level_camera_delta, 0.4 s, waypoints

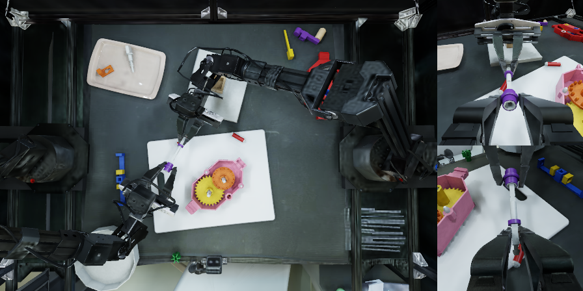R -92 635 33, -41 33 -85, -89 4 45, 7. L -129 618 -41, 43 44 79, 88 -2 -47, 21. Camera 701, 1 100 3, 100 -1 0

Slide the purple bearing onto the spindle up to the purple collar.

R504502506501499499493 L500498504500498499479
